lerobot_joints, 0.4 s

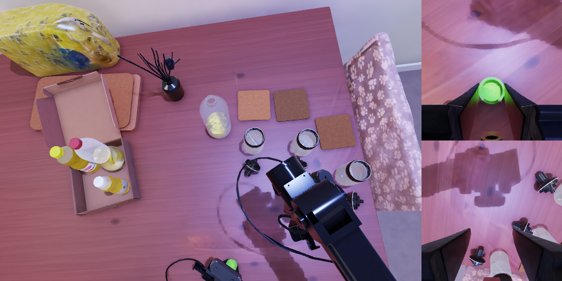R joints 31 113 117 -93 -1 104, 309 -109 185, 1 3 -100, 95 31 2, 56. L joints -73 86 37 -16 -18 -37, 147 37 16, 43 -26 -87, -51 -86 0, 32. Camera 298 -5 851, 25 12 -96, 1 -99 -12
{"right_j1.pos": 31.1, "right_j2.pos": 112.5, "right_j3.pos": 117.3, "right_j4.pos": -93.4, "right_j5.pos": -1.1, "right_j6.pos": 103.6, "right_grip.pos": 63, "left_j1.pos": -72.6, "left_j2.pos": 86.4, "left_j3.pos": 36.8, "left_j4.pos": -16.3, "left_j5.pos": -17.8, "left_j6.pos": -36.8, "left_grip.pos": 36}

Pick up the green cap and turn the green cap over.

{"right_j1.pos": 32.6, "right_j2.pos": 108.6, "right_j3.pos": 111.4, "right_j4.pos": -87.2, "right_j5.pos": 1.1, "right_j6.pos": 100.8, "right_grip.pos": 64, "left_j1.pos": -72.5, "left_j2.pos": 85.3, "left_j3.pos": 38.0, "left_j4.pos": -18.6, "left_j5.pos": -17.8, "left_j6.pos": -36.7, "left_grip.pos": 0}
